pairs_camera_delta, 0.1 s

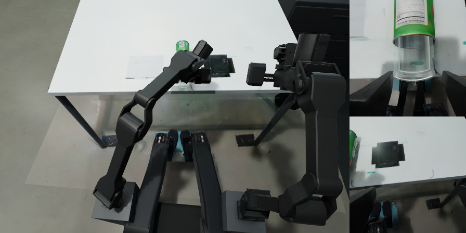R 301 -133 638, 5 -32 95, 100 7 -3, 85. L 45 -161 873, -3 -3 100, 100 1 3, 50. Camera 765, 1 -51 -86

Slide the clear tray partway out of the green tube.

R: position x=+0 y=+0 z=+0 | L: position x=-1 y=-5 z=+12 rotation rx=-0.2 ry=-0.2 rz=+0.0 grip=-41
